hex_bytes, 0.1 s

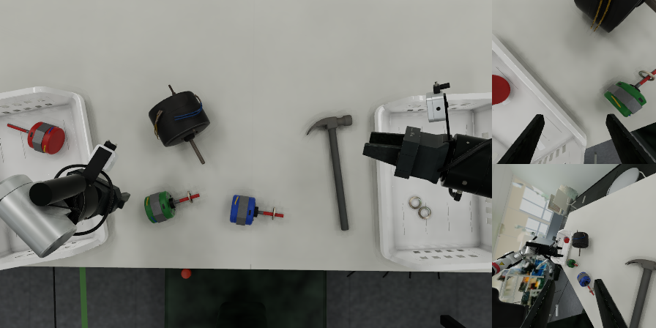R 216 615 39, -90 37 25, 44 82 36, 55. L -319 778 -45, 6 99 11, 89 0 -46, 89. Camera 896, -1 100 1, 100 1 0

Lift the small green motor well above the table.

8008008008008008005E58108DF82379085F9D6000
